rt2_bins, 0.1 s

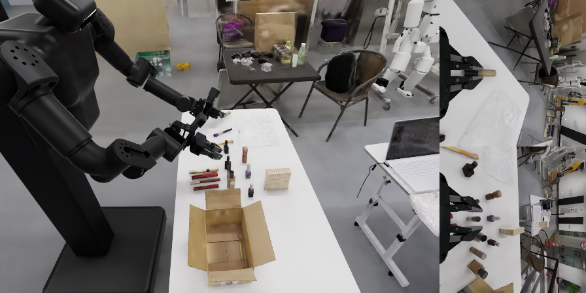R 490 13 146, 84 0 -54, 0 -100 0, 30. L 516 490 30, 61 56 -56, 68 -74 0, 12. Camera 492 -793 860, 0 77 -64, 100 -1 0

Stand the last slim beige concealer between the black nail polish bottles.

0 128 128 128 128 128 128 179 128 126 138 126 129 130 255
